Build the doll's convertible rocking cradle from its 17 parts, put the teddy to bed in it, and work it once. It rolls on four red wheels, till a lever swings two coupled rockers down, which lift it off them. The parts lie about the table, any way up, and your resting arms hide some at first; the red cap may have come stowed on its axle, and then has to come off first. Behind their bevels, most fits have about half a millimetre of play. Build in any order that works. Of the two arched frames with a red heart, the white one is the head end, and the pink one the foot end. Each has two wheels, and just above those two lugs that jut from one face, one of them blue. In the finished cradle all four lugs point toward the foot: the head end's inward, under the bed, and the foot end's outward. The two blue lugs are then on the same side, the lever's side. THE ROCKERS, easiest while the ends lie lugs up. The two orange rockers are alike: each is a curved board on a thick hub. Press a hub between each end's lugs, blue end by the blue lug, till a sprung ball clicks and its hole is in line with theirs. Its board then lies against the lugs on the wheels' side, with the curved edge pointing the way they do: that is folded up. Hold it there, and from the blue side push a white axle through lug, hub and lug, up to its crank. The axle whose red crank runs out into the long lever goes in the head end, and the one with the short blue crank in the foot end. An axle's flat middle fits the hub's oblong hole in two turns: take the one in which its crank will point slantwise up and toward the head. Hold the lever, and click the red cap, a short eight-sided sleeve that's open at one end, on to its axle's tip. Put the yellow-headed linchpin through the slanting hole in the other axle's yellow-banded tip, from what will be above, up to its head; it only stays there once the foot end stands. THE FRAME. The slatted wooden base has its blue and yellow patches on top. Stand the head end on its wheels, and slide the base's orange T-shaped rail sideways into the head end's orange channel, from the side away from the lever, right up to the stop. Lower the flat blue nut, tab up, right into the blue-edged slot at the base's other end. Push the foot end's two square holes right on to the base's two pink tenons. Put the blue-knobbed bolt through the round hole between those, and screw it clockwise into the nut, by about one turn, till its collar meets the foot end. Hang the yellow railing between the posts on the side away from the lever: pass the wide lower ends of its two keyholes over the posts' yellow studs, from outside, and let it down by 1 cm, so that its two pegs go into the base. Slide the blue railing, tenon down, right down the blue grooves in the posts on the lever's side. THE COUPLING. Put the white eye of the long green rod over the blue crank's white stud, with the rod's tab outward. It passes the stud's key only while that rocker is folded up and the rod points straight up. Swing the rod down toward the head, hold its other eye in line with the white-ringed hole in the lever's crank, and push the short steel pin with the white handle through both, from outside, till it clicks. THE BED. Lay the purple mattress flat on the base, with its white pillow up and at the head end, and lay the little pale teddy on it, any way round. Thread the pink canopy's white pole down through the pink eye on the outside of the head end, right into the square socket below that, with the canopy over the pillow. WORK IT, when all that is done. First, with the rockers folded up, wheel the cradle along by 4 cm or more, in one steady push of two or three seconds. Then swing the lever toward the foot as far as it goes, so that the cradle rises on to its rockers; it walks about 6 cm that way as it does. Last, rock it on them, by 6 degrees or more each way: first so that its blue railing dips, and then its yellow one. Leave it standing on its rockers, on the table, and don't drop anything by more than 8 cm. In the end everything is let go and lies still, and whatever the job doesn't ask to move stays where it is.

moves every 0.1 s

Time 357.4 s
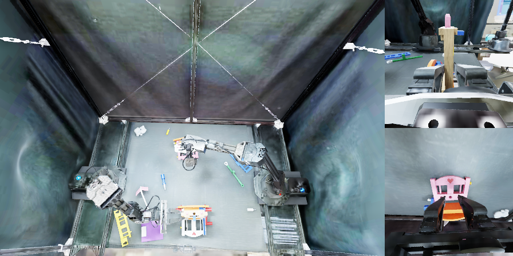C562 R500789363499599511401500487030 L500776272600499503497501600015

hold
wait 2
R500508501
R500516502
R500523502
R501525502
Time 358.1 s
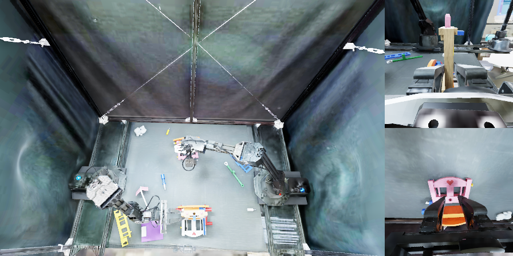C562 R500794364498599511401499487030 L500776272600499503497501600015

R502518502
R502511501
R502506500
R502504500
R502502500
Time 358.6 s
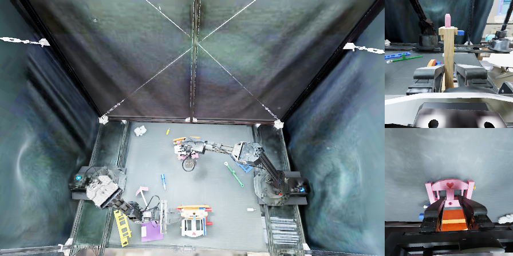C562 R499798364498599510401499487030 L500776272600499503497501600015

R503502500
R503502500
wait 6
R499501500
R499503501
R499504500
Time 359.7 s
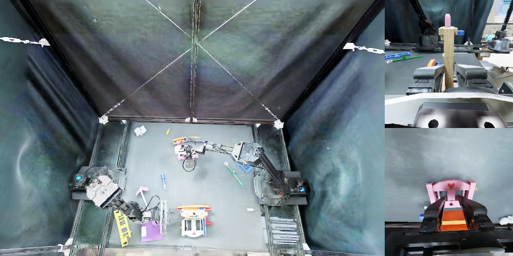C562 R500798364498599511401500487030 L500776272600499503497501600015

R500506500
R500507500
R501507500
R501507501
R500507501
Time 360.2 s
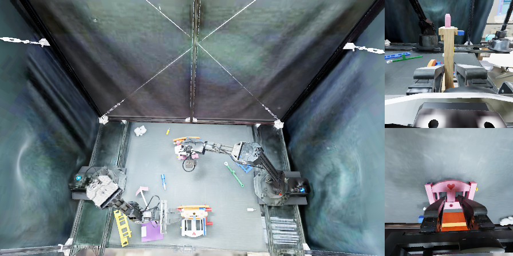C562 R500800365498599511401499487030 L500776272600499503497501600015

R501508501
R501508500
R501508500
R500506501
R501505501
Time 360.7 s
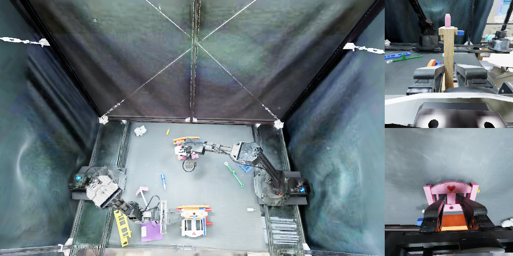C562 R500802365498599511401500487030 L500776272600499503497501600015

R501503500
R500502500
R500502500
R501502499
R500501500
hold
R500501500500500500469
R500500500500500500469
R500500500500500500479
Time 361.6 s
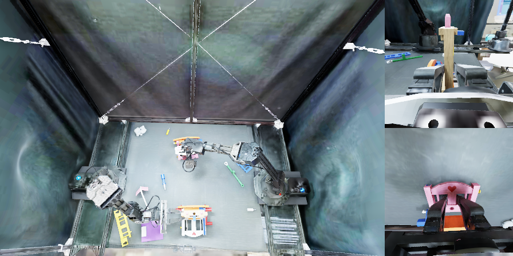C562 R500803365499599511401500487022 L500776272600499503497501600015

R500500500500500500479
R500500500500500500479
R500490500
R500479500
R500465493
R499451488
R497443471500500504490
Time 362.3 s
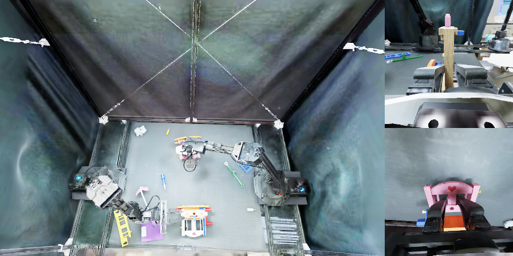C562 R503796363503600509401504489022 L500776272600499503497501600015

R497443453499500504490
R499448440498500503490
R503453436497500502490
R505454438497500502490
R506454440498501502490
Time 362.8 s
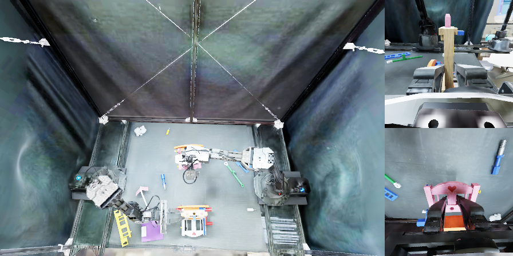C562 R504779340501600506400502492022 L500776272600499503497501600015

R507455440498501502490
R508456439497500502490
R508456439497500502490
R507454440497500502490
R505452439497500503490
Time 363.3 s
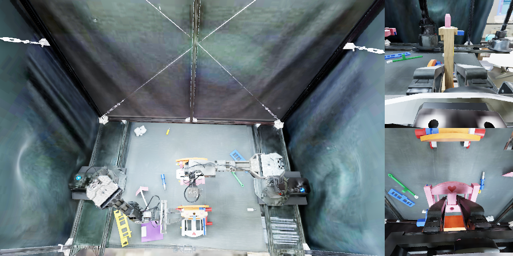C562 R507766317503600502400503494022 L500776272600499503497501600015

R505452439497500503490
R504456442497500504490
R505461445497500504490
R503476458497500504490
R502489470498499503490
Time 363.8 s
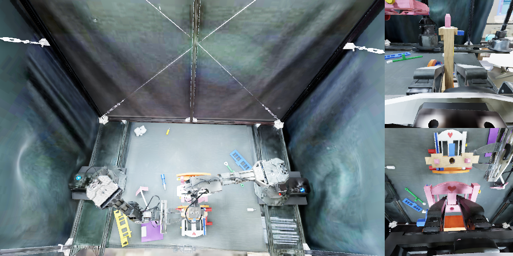C562 R510754294503600499400503496022 L500776272600499503497501600015

R500494482499499503490
R499496489499500503490
R499496492
R501495493
R501495494
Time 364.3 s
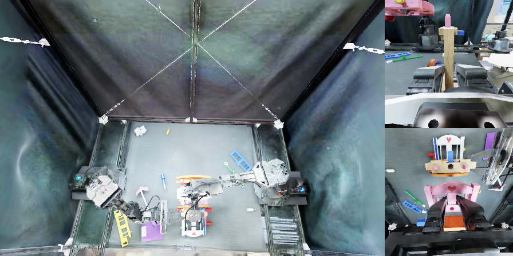C562 R509755291501600498400501497022 L500776272600499503497501600015

R501495494
R501495494
R501495494
R502495496
R501495497
R500495500
R500497500
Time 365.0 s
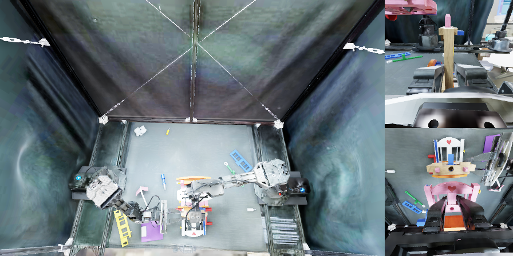C562 R509754290501600498400501496022 L500776272600499503497501600015

hold
hold
hold
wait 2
R500500493
R500500485
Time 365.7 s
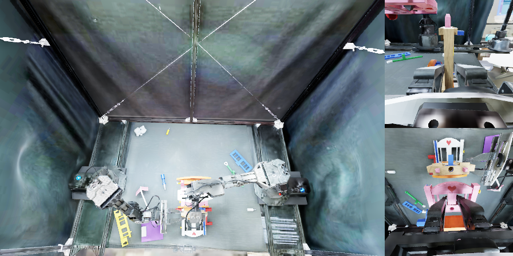C562 R510753289500600498400500497022 L500776272600499503497501600015

R501500474
R500501467
R500503464
R499506464
R499506465
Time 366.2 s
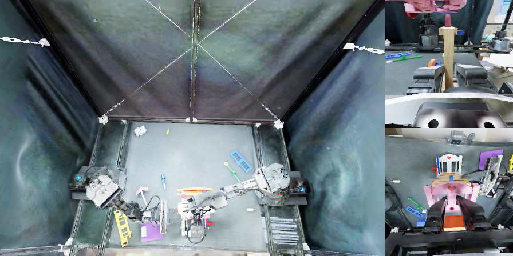C562 R511752275499600497400499496022 L500776272600499503497501600015

R499507465
R498507472
R498507479
R497507490
R496507497
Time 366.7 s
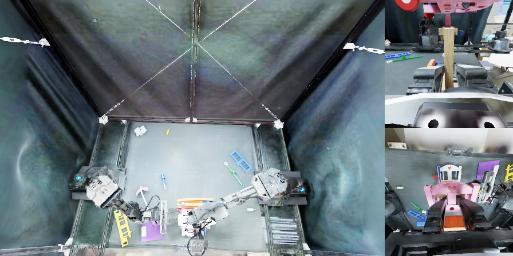C562 R511752266499600497400499496022 L500776272600499503497501600015

R496510499
R497514499
R497516499
R498517500
R499515500
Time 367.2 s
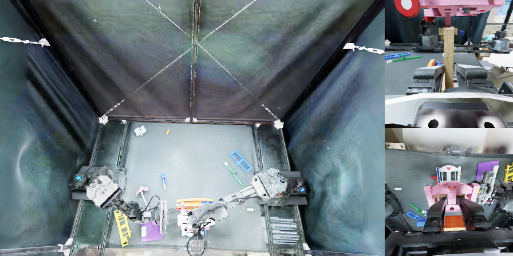C562 R510754265498600497400498496022 L500776272600499503497501600015

R500513501
R500511501
R500510501
R500509501
R499509500
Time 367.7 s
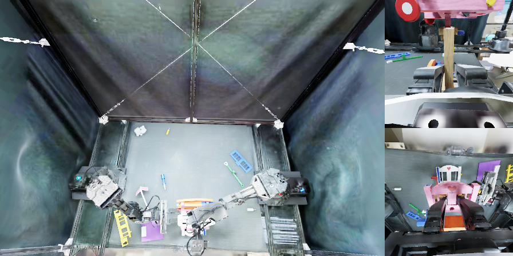C562 R510756265499600497400499496022 L500776272600499503497501600015

R499508500
R500506500
R500503501
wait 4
R500502500
R500503500
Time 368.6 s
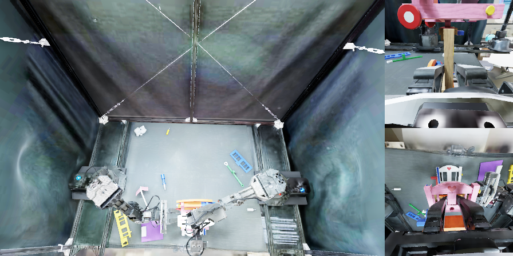C562 R510758265500600498400500496022 L500776272600499503497501600015

R500504500
R500504500
R500504499
R500504499
R500505499
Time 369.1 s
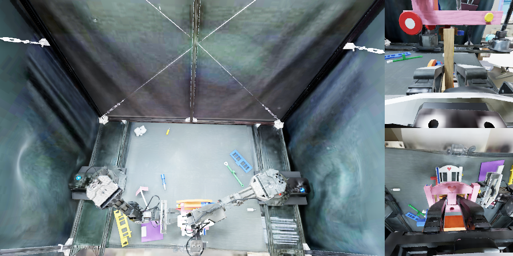C562 R510760265500600498400500496022 L500776273600499503497501600015

R500505499
R501505499
R501502499
R500502499
R501502499
R501502499
R501502499
hold
R500502499
R500502499
R500502499
R500502499
R501502499
R500502500
hold
R500501499500500499514 L500500500500500500523
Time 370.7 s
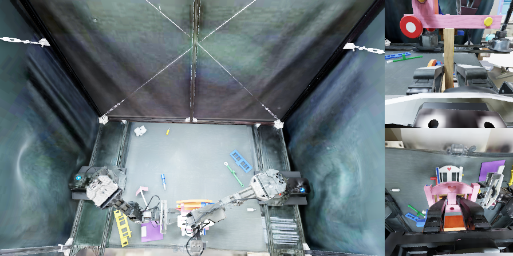C562 R510760265500600498400500496022 L500776273600499503497501600017

R500501500500500499510 L500500500500500501523
R500501500500500499507 L500500500500500500518
hold
L500498501
L501498500
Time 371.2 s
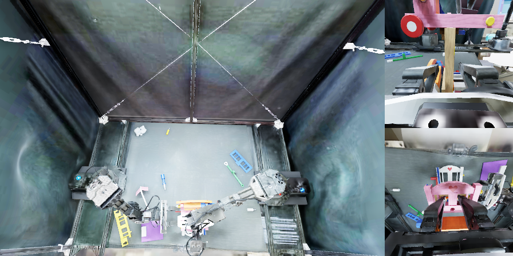C562 R511761265501600499400501496031 L500777273600500503497501600036

R500498499
R499485500 L488500500
R499473500 L476501499
R495459506497497505500 L468495500503500506500
R492450512495494509500 L466488503506499511500
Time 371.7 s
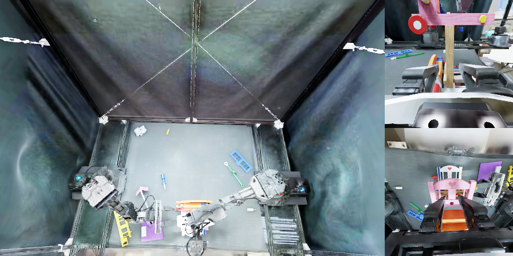C562 R510755265501600498400501495031 L493777273600502503497499600036

R486443527492488521500 L472483504511502519500
R483437540489483530500 L478483503514506525500
R487448550492482537500 L491490498516516525500
R493463555496484538500 L500498492516524523500
R499486546500489533500 L505505500520528521500
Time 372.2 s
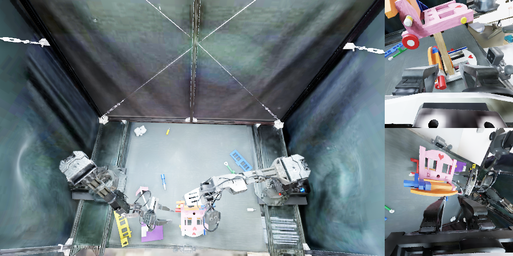C562 R504734284458589482416455470031 L485773271592538489523474594036

R503505537502493526500 L504505505522531518500
R505513525502496517500 L497505517512523521500
R505512516502498511500 L490505527502513525500
R504508510501500505500 L481501531497508527500
R502504504 L475497533496508526500
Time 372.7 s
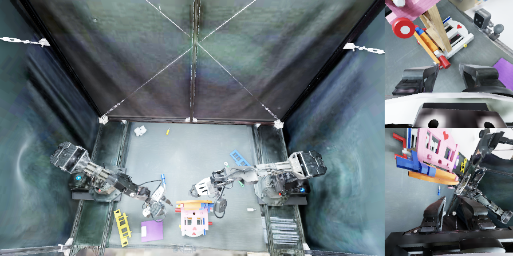C562 R506736292441579481430439463031 L479778281565570471558480579036

R501503502 L468496540508516522500
R501502502 L464496546516523517500
R501502502 L462496549519524515500
R501501502 L461496550518522515500
L473499551515518515500
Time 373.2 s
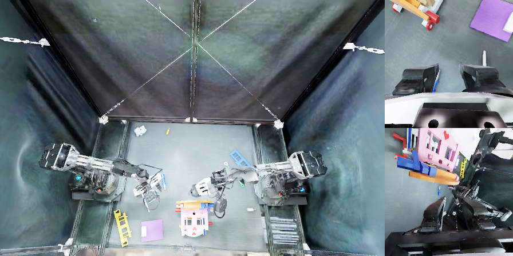C562 R506737292441579481430439464031 L461779301532591474584484551036

L485501551512516515500
L505508552506514514500
L518515553502513513500
L520520541499509509500
L516522527498506507500
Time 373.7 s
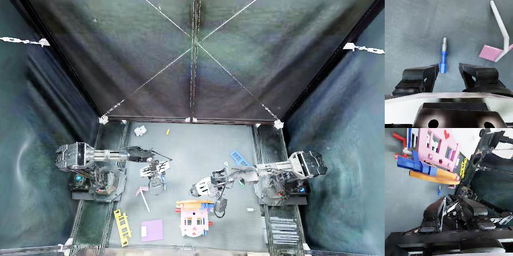C562 R506737292441579482429439464031 L463785321510597477595497531036

L511517512498503503500
L508512503
L506506500
L504502500
L502500499
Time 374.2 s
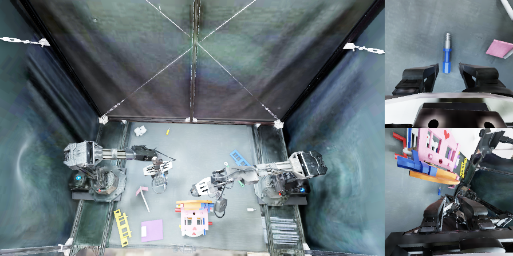C562 R506737292441579482429439464031 L464790323508597477596499529036

L502500499
L502500499
L502500499
L502498500
L502498501
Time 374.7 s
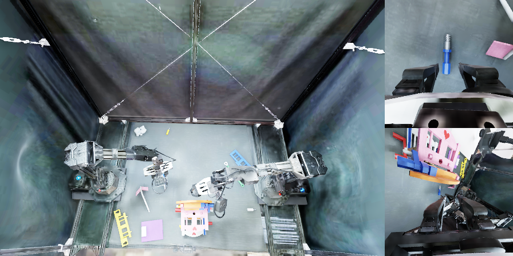C562 R506737292441579482429439464031 L465790322508597476596500529036

L502499501
hold
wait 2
L501509498
L502518496
L501527493
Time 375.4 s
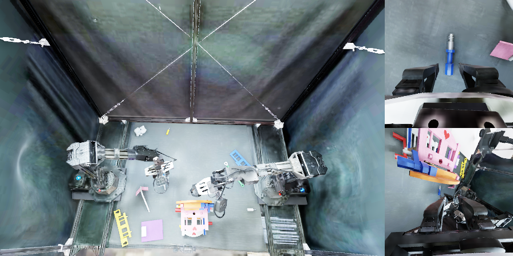C562 R506737292441579482429439464031 L466793323509597476595499530036

L499531490
L498527489
L497522490
L496515493
L495511494
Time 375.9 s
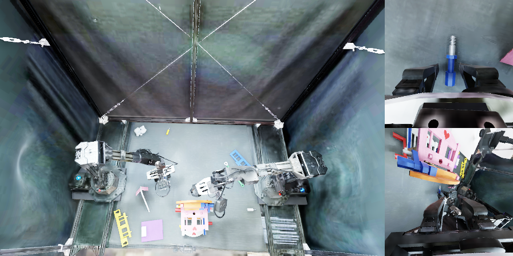C562 R506737292441579482429439464031 L467801321509597476595498530036

L495507495
L494505495
L494504496
L495503496
L496502497
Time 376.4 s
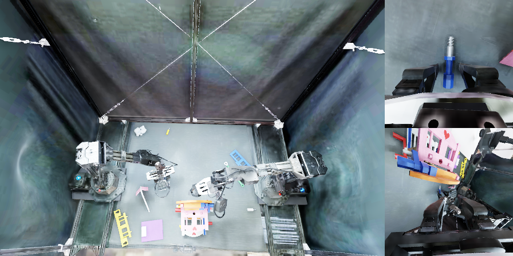C562 R506737292441579482429439464031 L467802320508597476595499530036

L497501498
hold
hold
hold
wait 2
R512495507493511497500 L500500500500500500464
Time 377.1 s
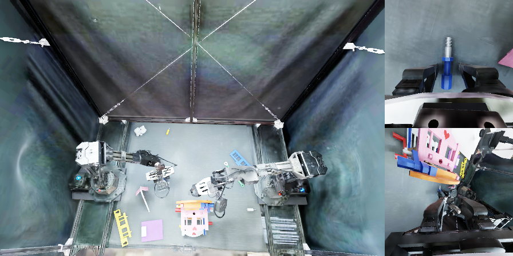C562 R506737293441579482429439466031 L466803319508597475596500529029

R525491513486522494500 L500500500500500500464
R538488520479534492500 L500487500500500500478
R545488524476540490500 L500473500500500500490
R537491520481532492500 L501466500500500500490
R527496514487522494500 L505466501501500499490
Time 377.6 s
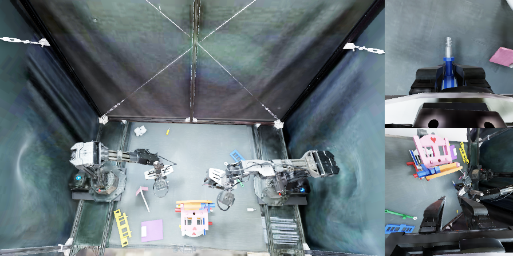C562 R521731299442580486419444518031 L465797319506597475596501529011

R513501507494511496500 L505478501
R505504503498505498500 L505487501
R501505502 L505493501
R500504501 L506494501
R499502500 L506495502
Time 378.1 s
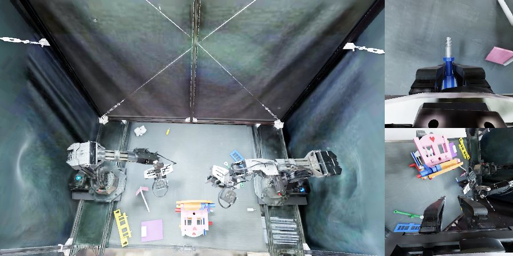C562 R524731301442581487420447527031 L465793319506597476596502529011

R498503500 L506495501
R499503500 L504496501
R499503500 L503497500
R499503500 L502498501
R499503500
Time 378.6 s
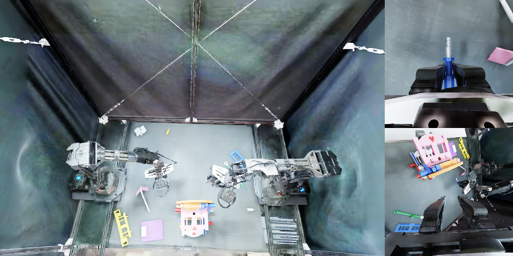C562 R524731301442581487420447528031 L466792320507597476596500529011

hold
hold
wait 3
L506491497505510501490
L512481496511520503490
L520466495520530505490
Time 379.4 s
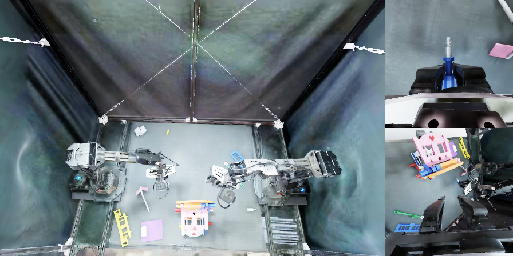C562 R524731301443581487420448528031 L469787319503599484599499514011

L525457497527535507490
L528448498531531505490
L529443500532525502490
L532443498532520498490
L535445495531519496490
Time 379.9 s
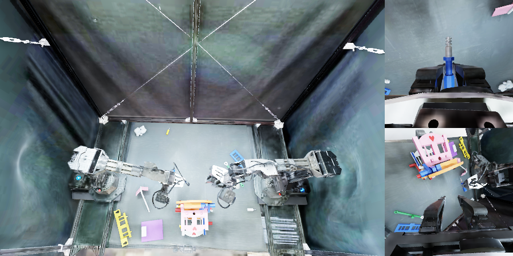C562 R524731301443581487420448528031 L482763317502596527596506473011

L539448489531518493490
L543450485531519491490
L543452477529518489490
L541452472527516487490
L536451466525514486490
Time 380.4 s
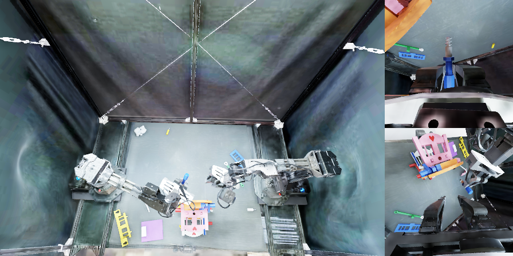C562 R524731301443581487420448528031 L499742307527575560587508451011

L531450463524513485490
L525452458522512484490
L521453455521511483490
L516476451519510481490
L514499449518509479490
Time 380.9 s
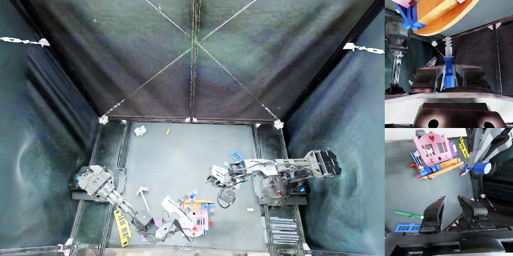C562 R524731301443581487420448528031 L509726287554545571579503438011

L509524454515509482490
L506541461512509486490
L503538479508505492490
L503529493506503496490
L503517501504501498490
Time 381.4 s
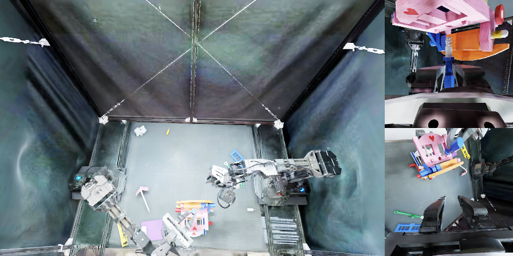C562 R524731301443581487420448528031 L510740274566529570573498432011

L502510501503501499490
L502504501503500499490
L501501502503500499490
L501499502
L501498502
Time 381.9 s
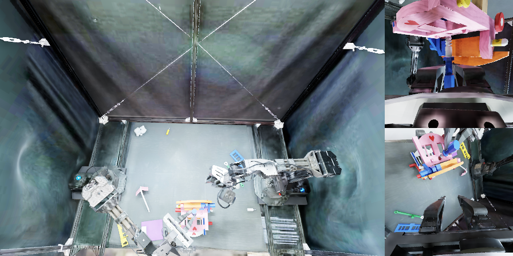C562 R524731301443581487420448528031 L510743274566528570573499432011

L501498502
L501498502
hold
hold
hold
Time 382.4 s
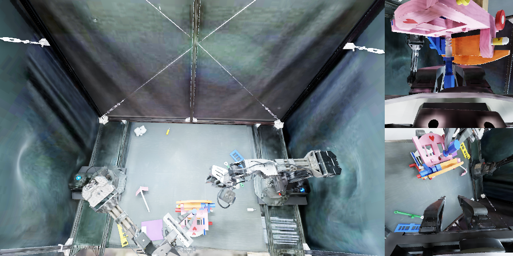C562 R524731301443581487420448528031 L510742274566527570573499431011

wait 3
L501502500
L501504500502499500490
L501504500
L500502500
hold
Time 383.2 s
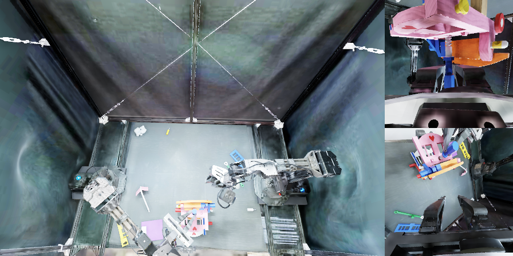C562 R524731301443581487420448528031 L510743274566525571573501432011

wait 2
L501502500
L501505500
L501505500
L500506500
L500507500
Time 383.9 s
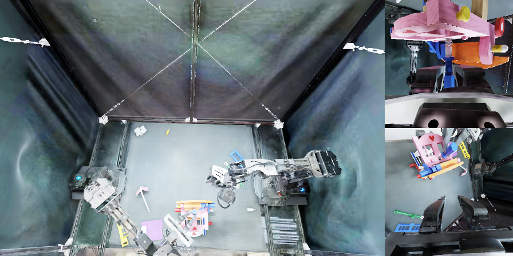C562 R524731301443581487420448528031 L511745274566525571574500432011

L501506500
L500505500
L500503500
hold
hold
L500504500
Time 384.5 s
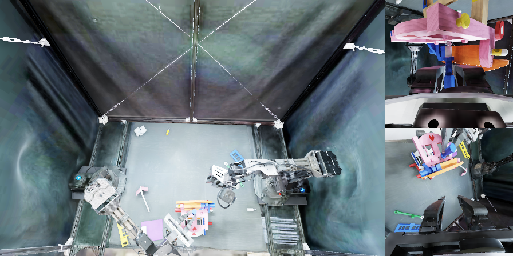C562 R524731301443581487420448528031 L511746274566525571574500432011

L500507500
L500506500
L500507500
L500508500
L500507500
